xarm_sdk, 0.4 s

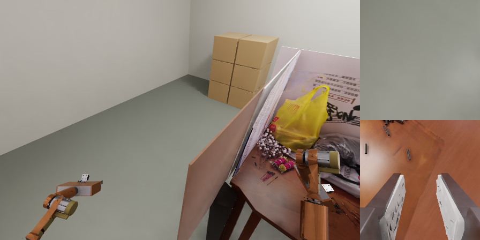R 475 -534 120, -3 -56 -83, -100 6 -1, 19. L 651 451 -26, 73 -1 -68, 0 -100 2, 84. Base. Camera 116 -1 753, 82 0 -58, 0 -100 0
right.set_servo_cartesian([475.4, -533.9, 119.9, -179.6, -34.1, -93.5])
right.set_gripper_position(194)
left.set_servo_cartesian([651.4, 450.9, -25.5, 178.1, -47.2, 1.6])
left.set_gripper_position(846)
base.move(0.0, 0.0, 0.0)

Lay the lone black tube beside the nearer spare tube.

right.set_gripper_position(183)
left.set_servo_cartesian([651.4, 450.9, -25.5, 178.1, -47.1, 1.6])
base.move(7.8, -2.1, 0.7)
